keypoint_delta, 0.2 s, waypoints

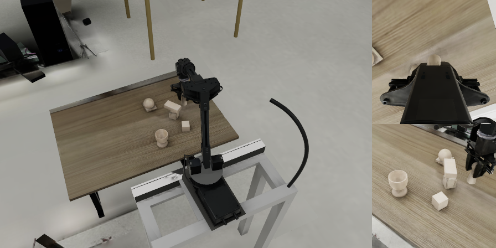R -7 897 883, 0 100 -1, 100 0 -8, 19. Camera 969, 0 77 64, 100 0 0

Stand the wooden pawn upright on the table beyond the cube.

R495513503520501501481501502
